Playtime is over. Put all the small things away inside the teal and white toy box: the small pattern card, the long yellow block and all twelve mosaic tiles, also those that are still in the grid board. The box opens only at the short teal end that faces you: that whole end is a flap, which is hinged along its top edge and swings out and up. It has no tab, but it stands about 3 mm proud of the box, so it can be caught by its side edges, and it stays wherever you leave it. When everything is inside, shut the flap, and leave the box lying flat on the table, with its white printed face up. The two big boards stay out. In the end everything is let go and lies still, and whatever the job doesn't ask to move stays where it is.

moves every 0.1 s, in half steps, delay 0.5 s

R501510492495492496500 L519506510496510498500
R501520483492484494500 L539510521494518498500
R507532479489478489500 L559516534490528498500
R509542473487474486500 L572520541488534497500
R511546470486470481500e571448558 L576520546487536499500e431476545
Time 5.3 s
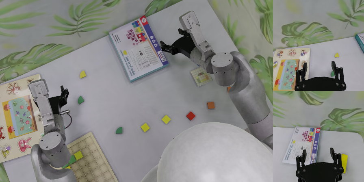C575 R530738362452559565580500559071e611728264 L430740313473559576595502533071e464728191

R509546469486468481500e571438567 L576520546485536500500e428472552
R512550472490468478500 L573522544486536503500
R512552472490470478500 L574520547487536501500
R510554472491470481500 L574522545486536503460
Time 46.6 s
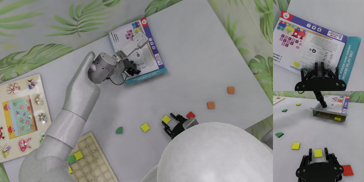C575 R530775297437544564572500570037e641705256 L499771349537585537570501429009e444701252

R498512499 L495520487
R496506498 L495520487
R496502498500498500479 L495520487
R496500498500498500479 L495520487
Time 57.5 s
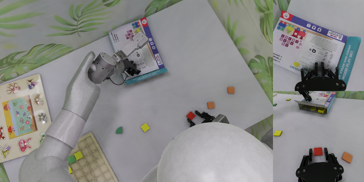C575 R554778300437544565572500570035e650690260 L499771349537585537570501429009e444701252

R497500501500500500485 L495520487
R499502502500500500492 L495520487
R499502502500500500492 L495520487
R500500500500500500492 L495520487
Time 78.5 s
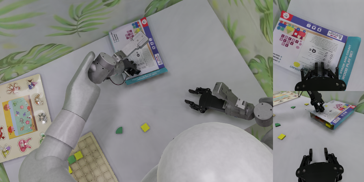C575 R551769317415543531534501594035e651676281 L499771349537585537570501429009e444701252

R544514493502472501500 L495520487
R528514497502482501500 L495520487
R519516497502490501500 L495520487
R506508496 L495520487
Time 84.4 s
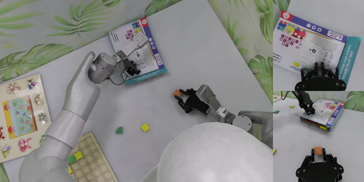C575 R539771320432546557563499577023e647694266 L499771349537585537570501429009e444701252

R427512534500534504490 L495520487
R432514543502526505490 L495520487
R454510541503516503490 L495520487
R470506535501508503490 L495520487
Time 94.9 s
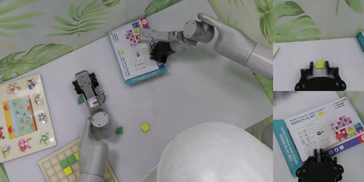C575 R516772357448586502501498600008e615698313 L448778340461543581590500543035e462729210

R504516486 L499498502500500500492
R505516487 L499498502500500500492
R505516487 L499500502500500500492
R504516486
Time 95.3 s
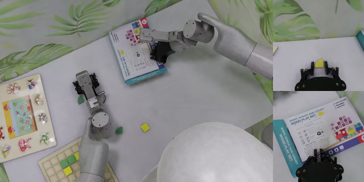C575 R516772357448586502501498600008e615698313 L449779340462544581591500543026e462729210

R504516486
R505516487
R505516487
R504516486
R504516486
R505516487
R505516487
R504516486 L500496500
R504516486 L500490500
R505516487 L500482500
R505516487 L496476498
R504516486 L515468485
R504516486 L534462471500502500490
R505516487 L561470454500506500490
R505516487 L574478443500506500490
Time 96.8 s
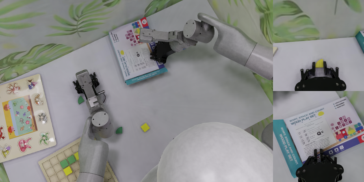C575 R516772357448586502501498600008e615698313 L449778340462544582591500542023e462729210

R504516486 L588490436498506499490
R504516486 L590492436498506499490
R505516487 L593496440498508499490
R505516487 L595498445498508499490
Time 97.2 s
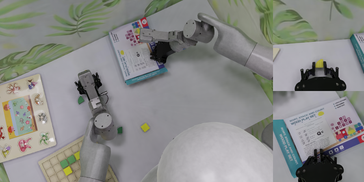C575 R516772357448586502501498600008e615698313 L454771337463544582591500541023e462729206

R504516486 L601506458498510499490
R504516486 L606512471499510497490
R505516487 L598522500499510497490e551512509
R505516487 L590534523498510499490e553516529
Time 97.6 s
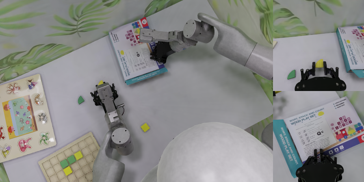C575 R516772357448586502501498600008e615698313 L470768325466544583593500538023e465729197

R504516486 L560532543500508500490
R504516486 L534526554502506501490
R505516487 L508516547
R505516487 L498510534
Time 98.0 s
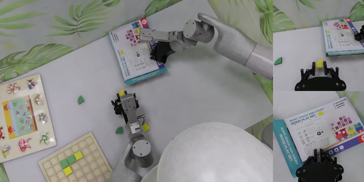C575 R516772357448586502501498600008e615698313 L490770319472545585595500531023e471730194

R504516486 L495504517
R504516486 L497500507
R505516487
R505516487
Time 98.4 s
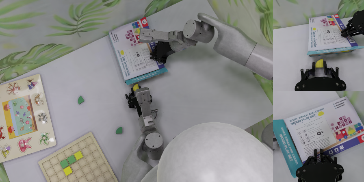C575 R516772357448586502501498600008e615698313 L501776326476545586596500526023e478733201

R504516486
R504516486
R505516487
R505516487
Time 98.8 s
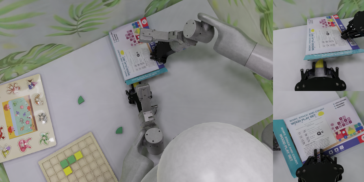C575 R516772357448586502501498600008e615698313 L501777330476545586596500526023e479733204

R504516486 L498502506502502501490
R504516486 L495502511
R505516487 L493502510
R505516487 L495500511
R504516486 L497500512
R504516486 L496502514
R505516487 L497502512
R505516487 L496502514502500501490e488498517
R504516486 L496502514e486498518
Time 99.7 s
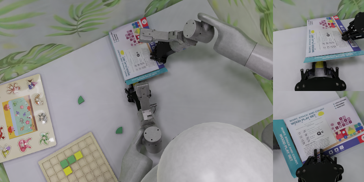C575 R516772357448586502501498600008e615698313 L500777332477544587597500525023e479733206

R504516486 L495502513504500502490
R505516487 L496502509
R505516487 L498502510
R504516486 L499500513
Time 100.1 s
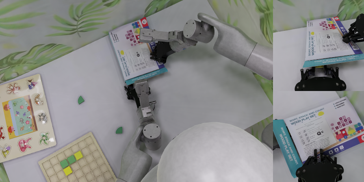C575 R516772357448586502501498600008e615698313 L500777334477543587597500526023e479733208

R504516486 L496502514502500501490
R505516487 L498502510
R505516487 L498502506e486498513
R504516486 L498502506e484498513
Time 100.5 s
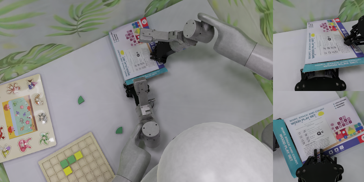C575 R516772357448586502501498600008e615698313 L499777337477542588597500526023e477733210

R504516486 L497502503
R505516487
R505516487
R504516486
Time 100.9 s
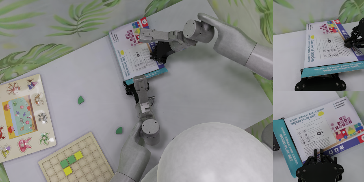C575 R516772357448586502501498600008e615698313 L499777339477541588597499526023e477733212

R504516486
R505516487
R505516487
R504516486
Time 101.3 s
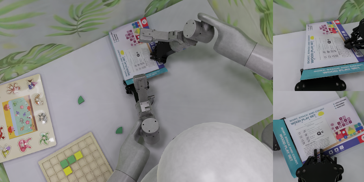C575 R516772357448586502501498600008e615698313 L498777340477541588597499526023e476732214

R504516486 L499500497502500501514
R505516487 L500498496502500501506
R505516487 L503496488
R504516486 L507492483
R504516486 L512490466
R505516487 L517486451
R505516487 L508484436496504498500
R504516486 L496480433491504496500
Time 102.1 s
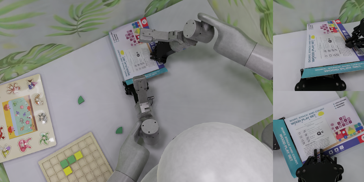C575 R516772357448586502501498600008e615698313 L498778339476540588597500526030e475732213

R504516486 L454472445493508497500
R505516487 L421466462498512499500
R505516487 L395470477501506503500
R504516486 L395474486
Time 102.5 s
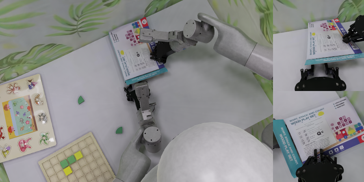C575 R516772357448586502501498600008e615698313 L500776331477541588597500525028e473732207

R504516486 L394482489502490501508
R505516487 L390488488504480502508
R505516487 L403496489503472499505
R504516486 L411502490503466499500
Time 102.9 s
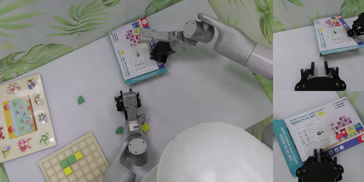C575 R516772357448586502501498600008e615698313 L489772321482545587598500520028e462728196

R504516486 L425508492502464501500
R505516487 L433510493500466500500
R505516487 L448512495503472499500
R504516486 L454512496503476499500e531516509
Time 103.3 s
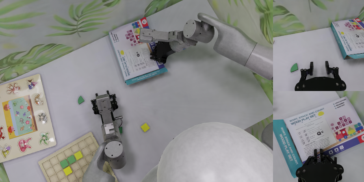C575 R516772357448586502501498600008e615698313 L467769318474544586596500529035e454723191

R504516486 L470514498501484498500
R505516487 L483516499501490498500
R505516487 L493510501
R504516486
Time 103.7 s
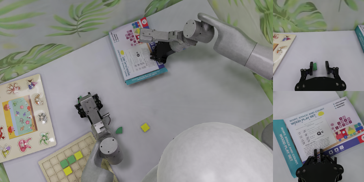C575 R516772357448586502501498600008e615698313 L451771316454544577586501551035e457725191

R504516486 L498494504
R505516487 L498494504
R505516487 L501494503
R504516486 L501496503
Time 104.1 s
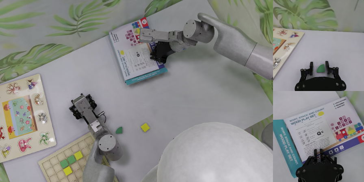C575 R516772357448586502501498600008e615698313 L446775315447544572580500559035e461727193

R504516486 L501496503
R505516487
R505516487
R504516486
R504516486
R505516487 L505506498500502500500
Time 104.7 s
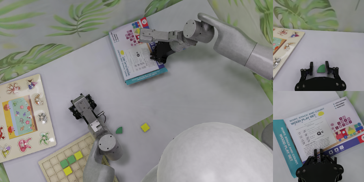C575 R516772357448586502501498600008e615698313 L446774315446544572580500560035e462727193

R505516487 L510512496500504500500
R504516486 L512516492
R504516486 L510516491499504502500
R505516487 L505518493
R505516487 L500522496
R504516486 L500516496
R504516486 L501510498
R505516487 L503506499
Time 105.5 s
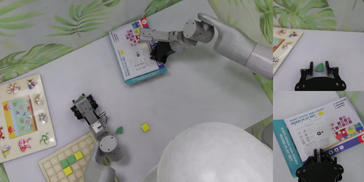C575 R516772357448586502501498600008e615698313 L447775315448543573581499558035e462727193

R505516487 L501506498498500499478
R504516486 L501504498498500499478
R504516486 L501504498500500500485
R505516487
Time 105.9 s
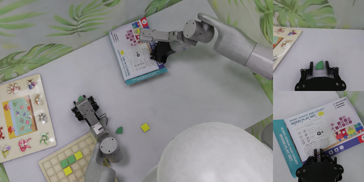C575 R516772357448586502501498600008e615698313 L447778314448543574582500558035e462727192

R505516487 L501504498
R504516486
R504516486
R505516487
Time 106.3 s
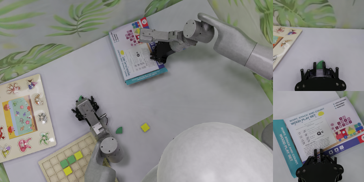C575 R516772357448586502501498600008e615698313 L448778315448543574582500558016e462727192

R505516487
R504516486
R504516486
R505516487
R505516487
R504516486
R504516486
R505516487 L500500500498500499522
R505516487 L500498500498500499522
R504516486 L500494500500500500516
R504516486 L498488499
R505516487 L498468499
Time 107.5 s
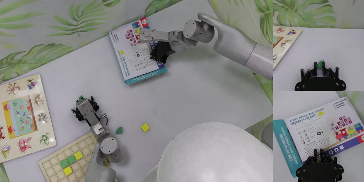C575 R516772357448586502501498600008e615698313 L448778314448543574582500558014e462727192

R505516487 L496450500
R504516486 L495468502
R504516486 L495496502
R505516487 L496508500
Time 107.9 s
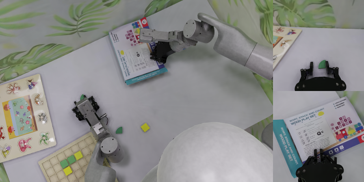C575 R516772357448586502501498600008e615698313 L448778314448543574582500557035e462727192

R505516487 L499506502
R504516486
R504516486
R505516487 L497496503
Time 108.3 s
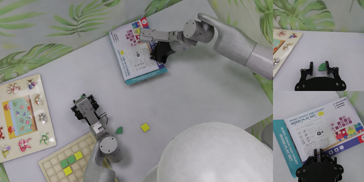C575 R516772357448586502501498600008e615698313 L448773314448544574582500557036e461727191

R505516487 L497496503
R504516486 L497496501
R504516486
R505516487
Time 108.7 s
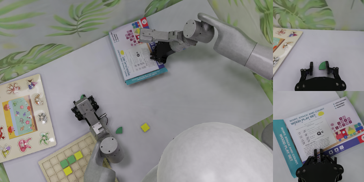C575 R516772357448586502501498600008e615698313 L448775314448544574582500558036e461727192

R505516487
R505516487 L505504504500496500500
R504516486 L508510508500492500500
R504516486 L512514507498492499500
R505516487 L511514505
R505516487 L507514503
R504516486 L502516501
R505516487 L500514500
R505516487 L503512499
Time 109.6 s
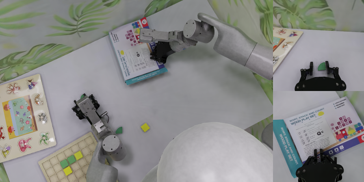C575 R516772357448586502501498600008e615698313 L449775315446543572580500560036e463728193

R504516486 L503508499
R504516486 L503506499500498500478
R505516487 L503504499500498500478
R505516487 L503504499500500500485
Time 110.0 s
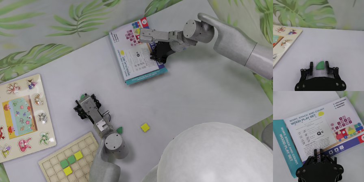C575 R516772357448586502501498600008e615698313 L449778316445544571579500561036e465729195

R504516486 L503502499500500500492
R504516486 L503502499500500500492
R505516487 L501502498500500500492
R505516487
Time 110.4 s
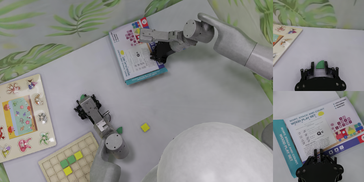C575 R516772357448586502501498600008e615698313 L449778316444543571579500562026e465729195

R504516486
R504516486
R505516487
R505516487
R504516486
R504516486
R505516487
R505516487 L500498500
R504516486 L500494500
R504516486 L500484500
R505516487 L499474502
R505516487 L512466497500510500490
R504516486 L527462492500520500490
R504516486 L543470486500530500490
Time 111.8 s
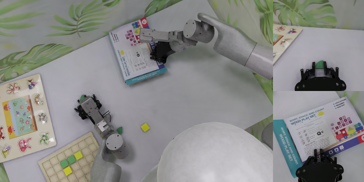C575 R516772357448586502501498600008e615698313 L450779316444543571579500562023e465729195

R505516487 L550476484501536498490
R505516487 L552484481500540500490
R504516486 L552486479500540500490
R504516486 L552488479500538500490
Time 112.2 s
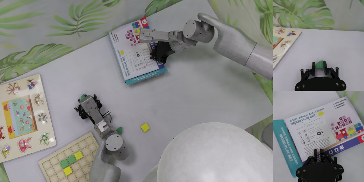C575 R516772357448586502501498600008e615698313 L452774315448544573581501558023e463728193

R505516487 L554488482500538500490
R505516487 L560490482500538500490
R504516486 L564490484502538501490
R504516486 L580492495502534501490
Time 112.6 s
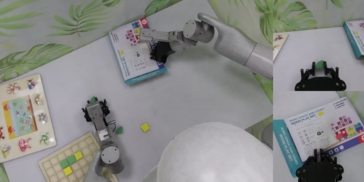C575 R516772357448586502501498600008e615698313 L462770312469544584594500535023e454721185

R505516487 L595498506499528502490
R505516487 L596504530500502500490e563554527
R504516486 L584508549503478499490e605578538
R504516486 L571516558502466496490
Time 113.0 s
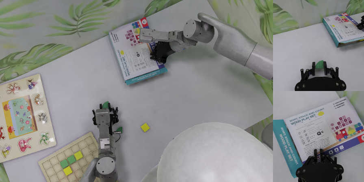C575 R516772357448586502501498600008e615698313 L474769307493545589600500508023e447715181

R505516487 L558520562502464496490
R505516487 L538518568501470498490
R504516486 L526518572503478499490
R504516486 L507510560504488500490
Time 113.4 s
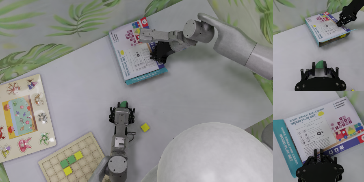C575 R516772357448586502501498600008e615698313 L491770310500545589600502499023e452720185

R505516487 L496506544503494499490
R505516487 L492500523
R504516486 L497496512
R504516486 L498496504
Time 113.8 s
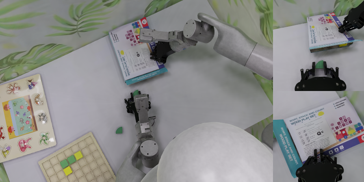C575 R516772357448586502501498600008e615698313 L501775322481545587598500521023e473731196

R505516487 L498496504
R505516487 L498494504
R505516487 L498494504
R504516486 L498496504
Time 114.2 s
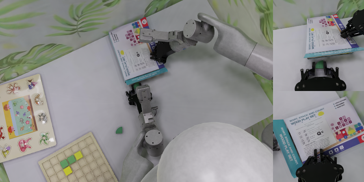C575 R516772357448586502501498600008e615698313 L501777329477544587597500525023e479733203

R504516486 L500496504
R505516487
R505516487
R504516486
R504516486
R505516487 L498502506
R505516487 L497502512
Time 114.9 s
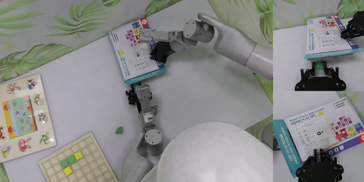C575 R516772357448586502501498600008e615698313 L501777329477544587597500526023e479733204

R505516487 L496504514
R504516486 L496502509
R504516486 L496502509
R505516487 L497502512
R505516487 L496504514e488500517
R504516486 L495504511e487498516
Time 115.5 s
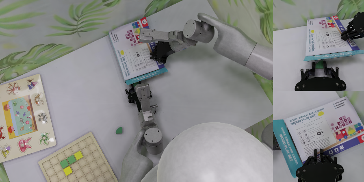C575 R516772357448586502501498600008e615698313 L501777331477544587597500526023e479733205

R504516486 L493502512503502503490
R505516487 L493504512
R505516487 L495506513
R505516487 L498504510502500501490
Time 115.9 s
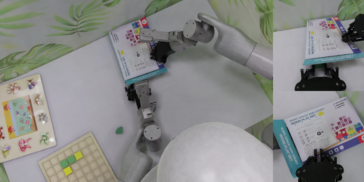C575 R516772357448586502501498600008e615698313 L500777333477544587597499526023e479733207

R504516486 L496504509
R504516486 L495504511501500503490
R505516487 L495506513
R505516487 L497506507e489498515
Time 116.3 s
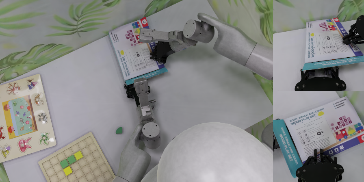C575 R516772357448586502501498600008e615698313 L499777336478542588597500525023e477733209

R504516486 L498506506e487498514
R504516486 L496506505501500503490
R505516487 L500500500500500500490
R506516485 L500500500
